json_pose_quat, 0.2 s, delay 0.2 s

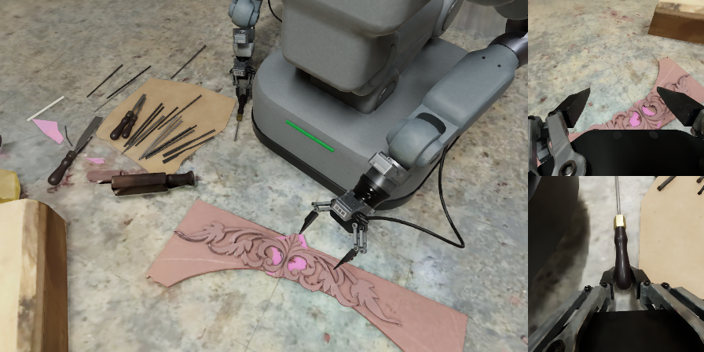R -83 -373 15, 38 27 -88, 57 -82 -1, 24. L 298 215 226, 79 -13 -60, -16 -99 0, 101. Camera 603 337 951, -43 -38 -82, -66 75 0
{"right": {"position": [-0.083, -0.373, 0.015], "rotation": [0.075, -0.925, -0.291, -0.231], "gripper": 0.024}, "left": {"position": [0.298, 0.215, 0.226], "rotation": [0.037, 0.890, -0.070, 0.448], "gripper": 0.101}}

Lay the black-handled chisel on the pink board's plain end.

{"right": {"position": [-0.069, -0.365, 0.068], "rotation": [0.076, -0.924, -0.293, -0.232], "gripper": 0.000}, "left": {"position": [0.300, 0.198, 0.223], "rotation": [0.052, 0.890, -0.130, 0.434], "gripper": 0.090}}
